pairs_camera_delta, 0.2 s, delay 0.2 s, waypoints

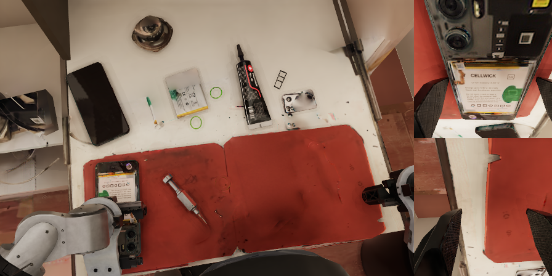R 294 94 655, -9 23 97, -99 11 -11, 56. L -156 127 666, -1 5 100, -100 7 -1, 82. Camera 688, 0 -31 -95

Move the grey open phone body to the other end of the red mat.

R: position x=+1 y=+0 z=+0 rotation rx=+0.0 ry=+0.1 rz=+0.2 grip=+1 | L: position x=+0 y=+0 z=+0 rotation rx=-0.5 ry=-0.6 rz=-0.3 grip=-3
